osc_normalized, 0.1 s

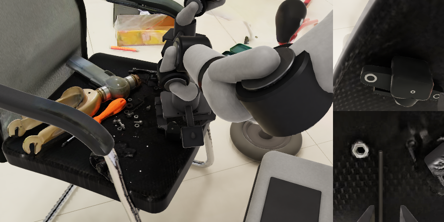R 460 -139 63, 1 9 -100, 100 -4 1, 18. L 386 70 54, 10 -23 -97, 88 47 -2, 81. Camera 205 664 652, 26 -70 -67, -94 -35 0

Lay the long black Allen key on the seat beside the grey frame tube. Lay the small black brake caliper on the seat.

[-0.004, -0.016, -0.064, -0.004, 0.011, -0.012, 0.58, -0.001, -0.004, -0.050, -0.001, -0.007, -0.001, -0.79]
